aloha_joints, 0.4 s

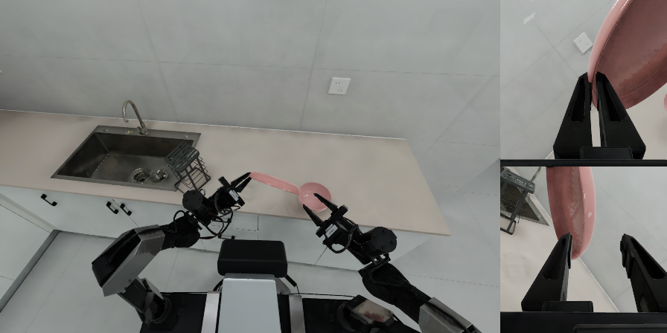R joints 30 63 -30 -42 17 -40, 231 -163 361, 70 69 17, 44 -61 65, 38. L joints -47 96 -52 -59 -4 37, 314 19 371, 64 -73 24, -51 -63 -59, 5. Camera -97 -12 903, 64 4 -76, 4 -100 -2
[-0.816, 1.674, -0.904, -1.024, -0.077, 0.648, 0.05, 0.525, 1.105, -0.525, -0.738, 0.294, -0.695, 0.41]

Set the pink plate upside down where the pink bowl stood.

[-0.810, 1.667, -0.898, -1.038, -0.082, 0.654, 0.00, 0.522, 1.107, -0.519, -0.742, 0.296, -0.698, 0.42]
